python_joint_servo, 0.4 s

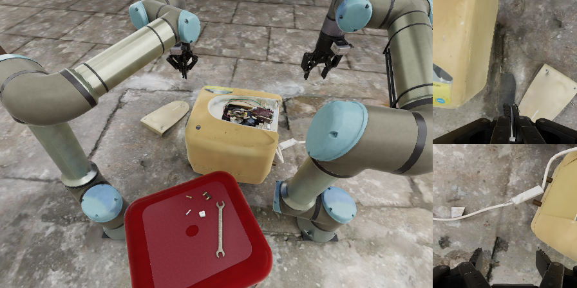R joints 76 -97 86 -79 -90 -23, 451 -377 399, -1 0 -100, -17 99 0, 70. L joints 51 -81 75 -84 -90 -35, 513 151 365, 0 0 -100, 5 100 0, 5. Camera -271 1 888, 61 1 -79, 1 -100 -1
right.servo_j([1.327, -1.698, 1.492, -1.373, -1.576, -0.404])
right.gripper.move(0.070)
left.servo_j([0.886, -1.417, 1.301, -1.464, -1.579, -0.617])
left.gripper.move(0.005)

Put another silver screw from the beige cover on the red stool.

left.servo_j([0.717, -1.499, 1.369, -1.449, -1.579, -0.614])
left.gripper.move(0.000)
